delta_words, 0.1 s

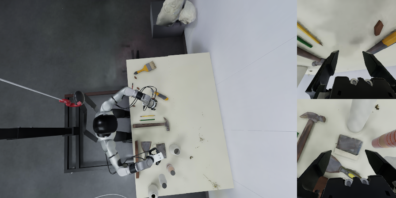R 82 1242 -197, 51 83 24, 42 0 -91, 81. L 76 1316 192, 40 92 -1, 22 -9 97, 59. Camera 1360, 1 98 19, 100 -1 0

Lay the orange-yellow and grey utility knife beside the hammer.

R right 1 near 1 tipaway 0 open 1 L right 14 up 2 away 30 tipaway 2 cw 5 tipright 4 open 2
